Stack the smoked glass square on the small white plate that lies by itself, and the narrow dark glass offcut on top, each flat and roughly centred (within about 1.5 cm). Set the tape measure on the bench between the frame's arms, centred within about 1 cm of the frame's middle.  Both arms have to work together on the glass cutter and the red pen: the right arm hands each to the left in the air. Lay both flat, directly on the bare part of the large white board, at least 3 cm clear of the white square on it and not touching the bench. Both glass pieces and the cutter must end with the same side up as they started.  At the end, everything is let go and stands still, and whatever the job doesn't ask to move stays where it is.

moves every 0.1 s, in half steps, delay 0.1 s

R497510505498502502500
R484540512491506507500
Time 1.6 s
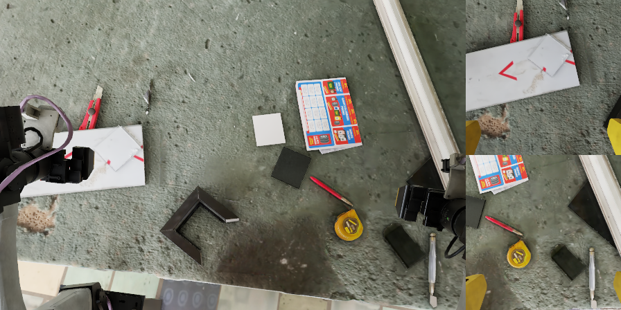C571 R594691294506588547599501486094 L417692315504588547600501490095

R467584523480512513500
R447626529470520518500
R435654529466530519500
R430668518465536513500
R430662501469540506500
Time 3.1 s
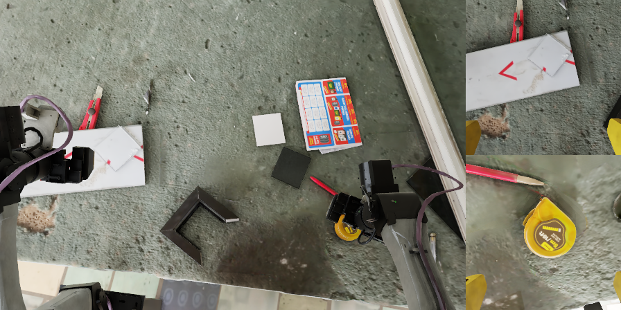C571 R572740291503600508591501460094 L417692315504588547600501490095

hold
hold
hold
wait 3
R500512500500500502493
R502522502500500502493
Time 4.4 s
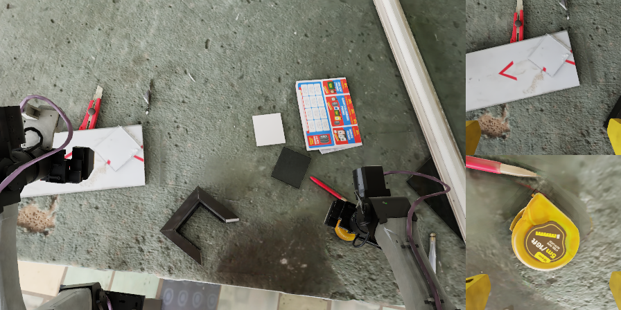C571 R572750289504600505591498459088 L417692315504588547600501490095

R502532516
R504530514
R504524514
R504518512
R503512510
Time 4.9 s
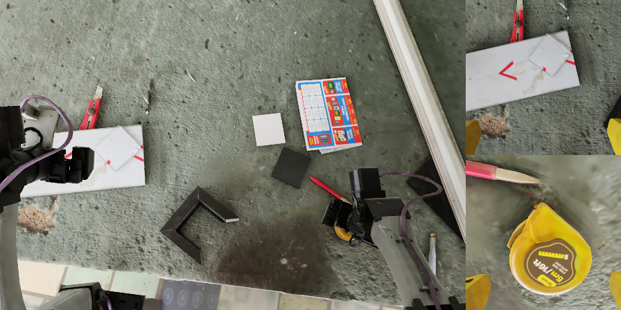C571 R572756291504600506591499459088 L417692315504588547600501490095

R505512507
R505514507
R505512505
R505512505
R505510505
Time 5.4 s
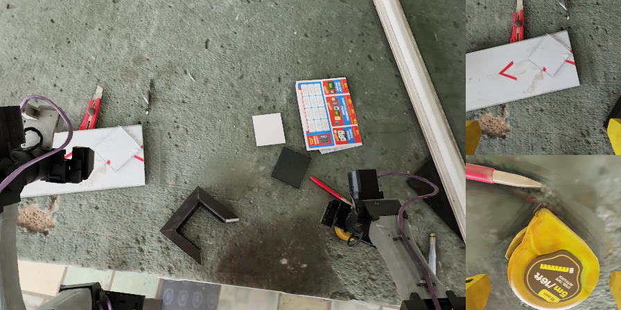C571 R572759292504600507591499459088 L417692315504588547600501490095

R505506503
R505504503
R505500503
R506500503
R506500501
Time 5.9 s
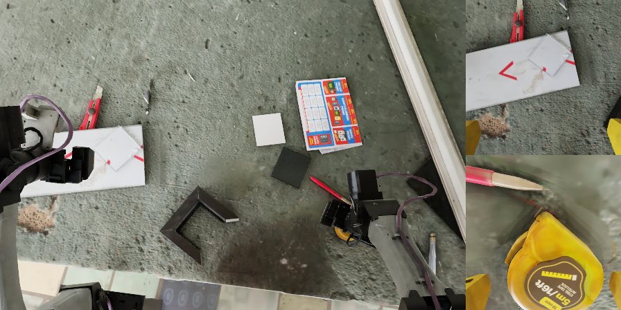C571 R572760292504600507591499459088 L417692315504588547600501490095

R506500501
hold
hold
hold
hold
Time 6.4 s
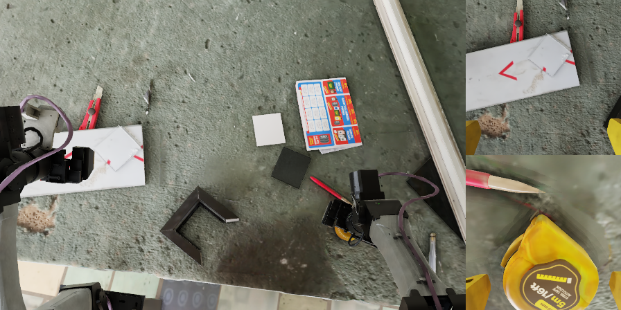C571 R573760292504600507591499460088 L417692315504588547600501490095

hold
R498498500500500502466
R498498500502502502466
R498500500502500502481
R498498500502500500489
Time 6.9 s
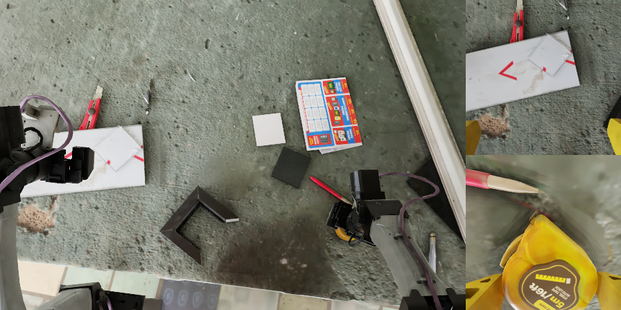C571 R573760292504600507592499460066 L417692315504588547600501490095

R498498500502500500489
R498498500502500500489
R499480504
R499462506
R491428507
R485396508
R461392509504494499490
R439410500502490500490
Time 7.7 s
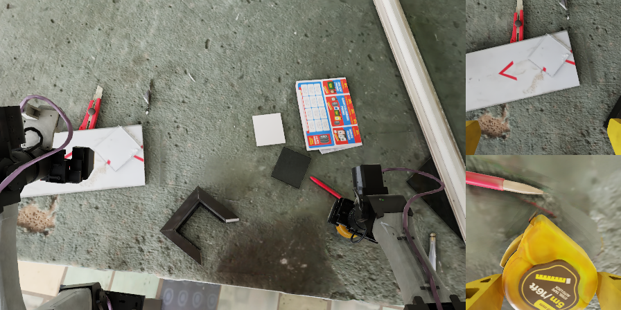C571 R572752294504600508592500460066 L417692315504588547600501490095

R421444486496488499490
R419464483494490499490
R420474489496492499490
R419480499500492498490
R418486503500492498490
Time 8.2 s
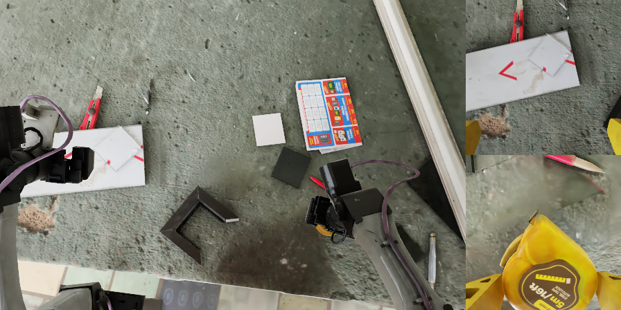C571 R556744292502600508596501472066 L417692315504588547600501490095

R416488503500492498490
R416486505502492498490
R414486508502492498490
R414486508504492497490
R416486507504492497490
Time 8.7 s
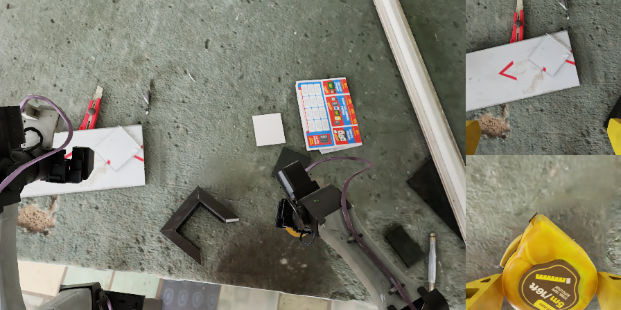C571 R538744292500600507598501483066 L417692315504588547600501490095

R416486505503490495490
R416486505503490495490
R416486507503490495490
R418486505503490495490
R418486505503490495490
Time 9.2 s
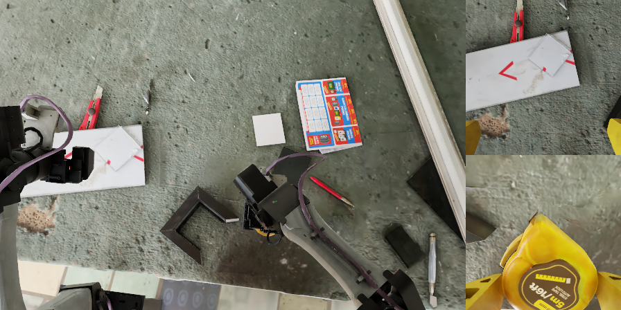C571 R519744292499600507600501493066 L417692315504588547600501490095

R418488503503490495490
R418488503503488495490
R420490503503488494490
R422490503503488494490
R427490500501490494490
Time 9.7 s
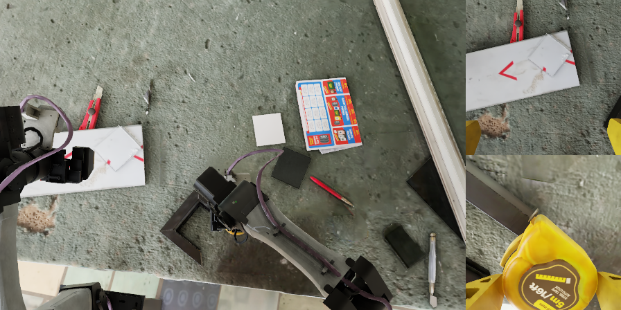C571 R501744292498600508600502504066 L417692315504588547600501490095

R453490498501494494490
R464490499501496494490
R469490498501498494490
R466490501503498495490
R467492498503498495490
